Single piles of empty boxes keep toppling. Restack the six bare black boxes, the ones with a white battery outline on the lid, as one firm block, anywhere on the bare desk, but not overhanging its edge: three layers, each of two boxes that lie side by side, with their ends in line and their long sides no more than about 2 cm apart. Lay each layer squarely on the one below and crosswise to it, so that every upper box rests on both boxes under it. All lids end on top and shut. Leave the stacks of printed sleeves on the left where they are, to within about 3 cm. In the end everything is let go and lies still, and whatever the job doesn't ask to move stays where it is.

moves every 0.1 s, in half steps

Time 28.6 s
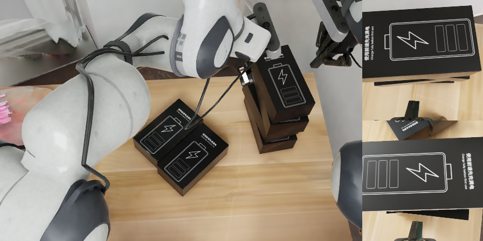C562 R581723407465593491476500597000e578634300 L542723397536593507521500402000e455636292

R517512518500496500500 L518510517501488502500
R517512518499496498500 L517512515499488503500
R517512518 L517512515501488504500
R514510517 L513510515501490504500
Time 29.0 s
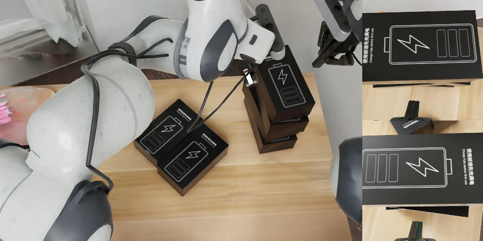C562 R582724408465593490474501597000e578635301 L544725397536593508524499403000e455636293

R510508515 L511506517502492503500
R506506513 L507502517501494502500
R505506511 L505502518
R506504508 L504502517
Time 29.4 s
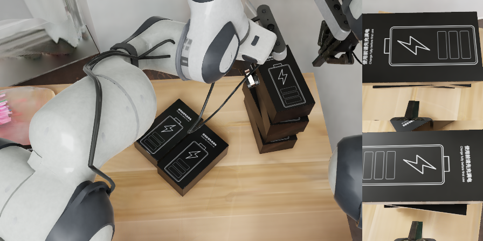C562 R583724409466593490474501597000e578636303 L545725397535593509525500403000e456637293

R504504507 L506502515
R505502504 L507502514
L508500512
L507500507
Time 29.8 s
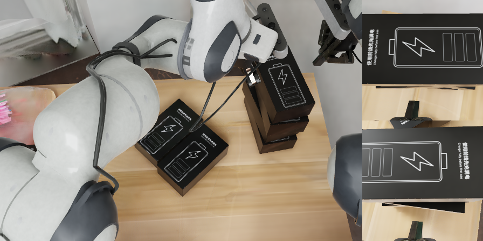C562 R583725410466593490474501597000e578637304 L545725399535593510527500404000e457637293

L503500505
hold
L496500498
L495498496
